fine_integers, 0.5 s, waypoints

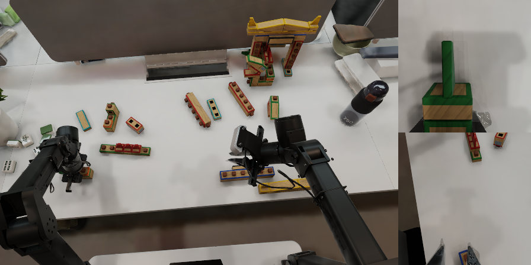R 307 -132 213, 22 76 -61, 95 -31 -4, 19. L 360 404 20, 1 26 -97, 100 -8 -1, 31. Camera 39 -28 903, 46 -1 -89, -7 -100 -2
30657,-13219,21311,-19673,-13964,-9265,1900,36036,40385,1974,-21617,-20037,-2787,3122

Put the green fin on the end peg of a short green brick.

30666,-13216,21329,-19668,-13968,-9276,4984,36035,40372,1871,-21678,-20053,-2745,4458
